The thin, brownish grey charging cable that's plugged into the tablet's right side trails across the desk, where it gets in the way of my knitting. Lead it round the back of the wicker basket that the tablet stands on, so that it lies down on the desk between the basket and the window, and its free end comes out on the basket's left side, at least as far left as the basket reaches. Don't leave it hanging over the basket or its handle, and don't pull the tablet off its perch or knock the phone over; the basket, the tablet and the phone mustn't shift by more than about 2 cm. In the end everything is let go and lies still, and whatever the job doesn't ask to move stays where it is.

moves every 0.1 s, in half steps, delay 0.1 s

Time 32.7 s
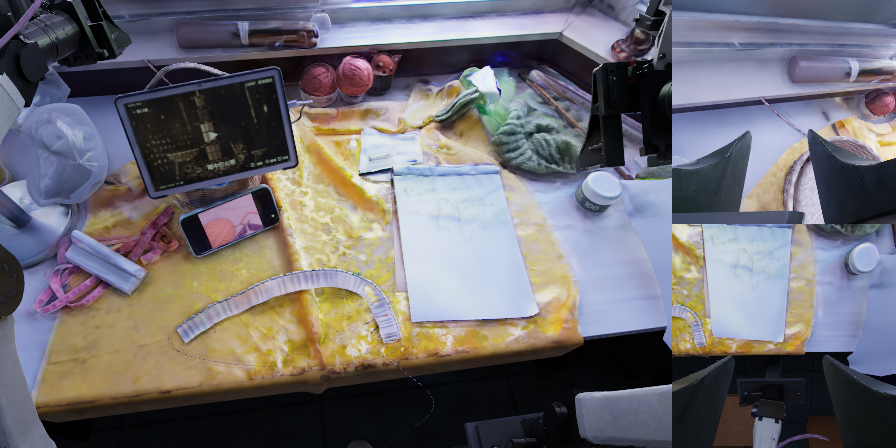C560 R582601332492587549599502512087 L410621405513533594596472497052

L491646541487476456487
L489656541485476456491
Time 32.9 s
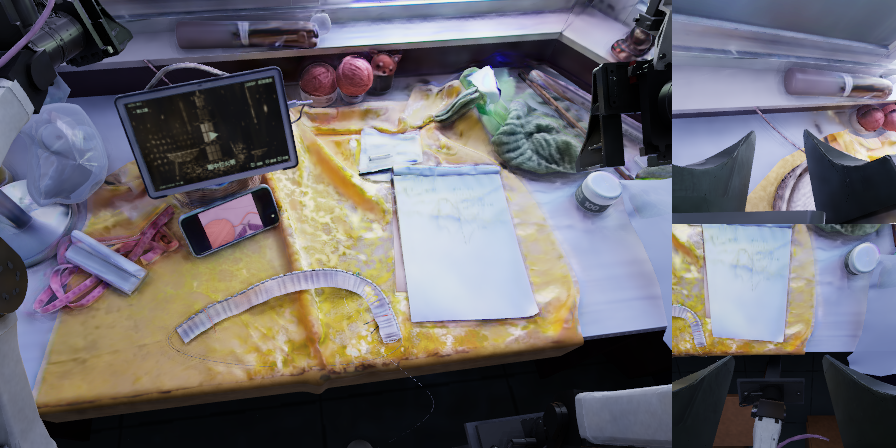C560 R582601332492587549599502512087 L411625409512529595593463499044

L489632525481480468495
L488620521483480470491
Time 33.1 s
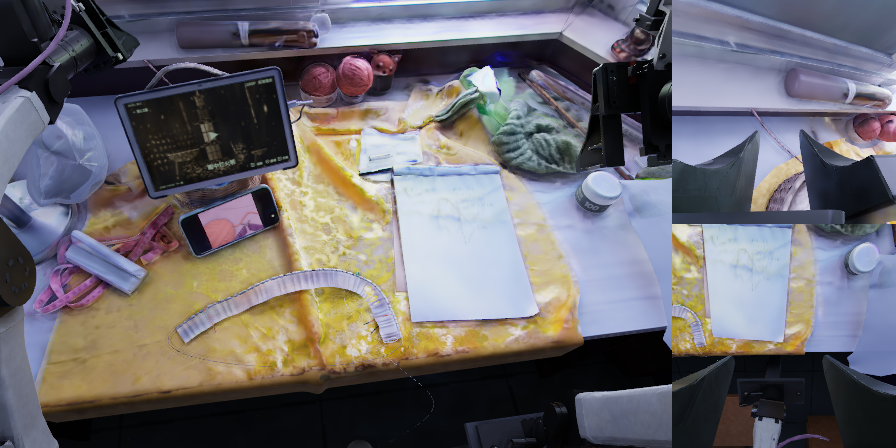C560 R582601332492587549599502512087 L411632412512530595589455503039

L487606525489480473491
L487608527491482475495
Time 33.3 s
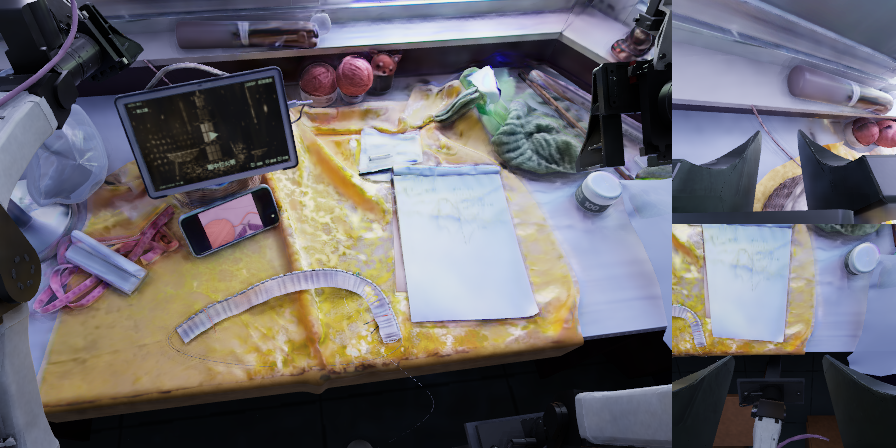C560 R582601332492587549599502512087 L411633414511527596586450504031

L488610517484484480500
L489604513484486482491
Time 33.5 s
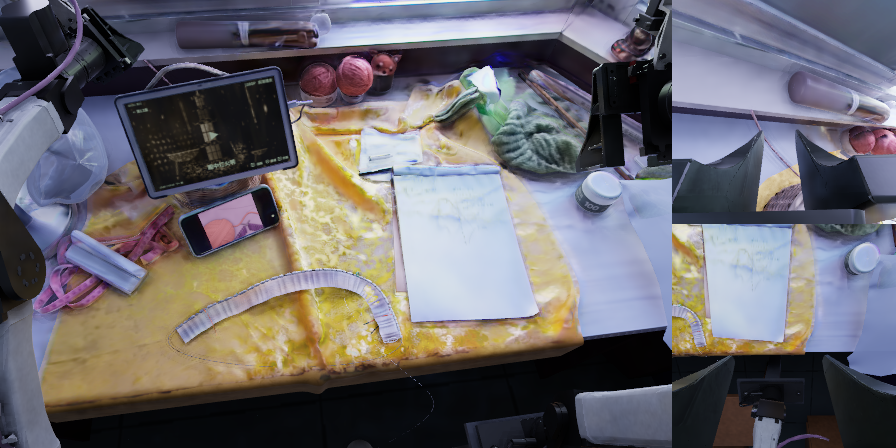C560 R582601332492587549599502512087 L411638415510527596584446507031

L488586515490486483491
L490580517492486485495
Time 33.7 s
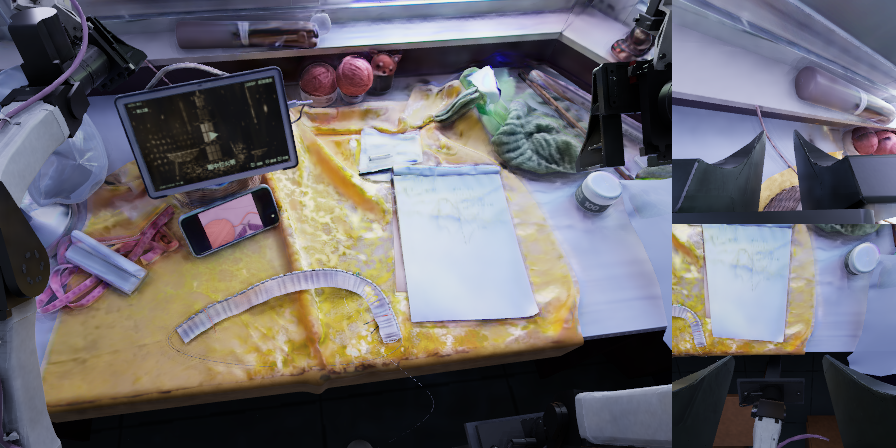C560 R582601332492587549599502512087 L411640416509527596582443508023

L490582515490486485500
L490582515489488487500
